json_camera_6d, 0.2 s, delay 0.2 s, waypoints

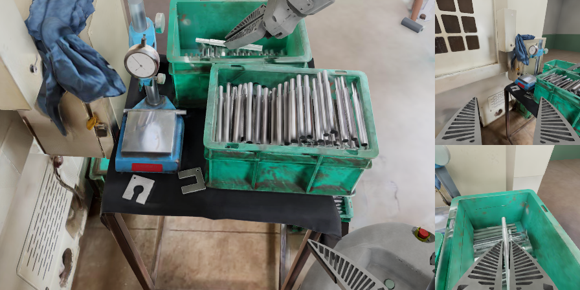R 30 -224 925, -65 26 71, 24 -82 52, 11. L 84 175 528, -72 -29 63, 63 -65 42, 119. Camera 765, 0 -55 -84
{"right": {"position": [0.030, -0.224, 0.925], "rotation": [-0.719, -0.511, -0.471, 0.240, -0.818, 0.522], "gripper": 0.011}, "left": {"position": [0.084, 0.175, 0.528], "rotation": [-0.284, -0.702, -0.653, 0.631, -0.649, 0.425], "gripper": 0.119}}

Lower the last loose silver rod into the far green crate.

{"right": {"position": [0.026, -0.218, 0.945], "rotation": [-0.744, -0.506, -0.436, 0.242, -0.813, 0.530], "gripper": 0.000}, "left": {"position": [0.084, 0.174, 0.528], "rotation": [-0.284, -0.703, -0.652, 0.631, -0.649, 0.425], "gripper": 0.119}}
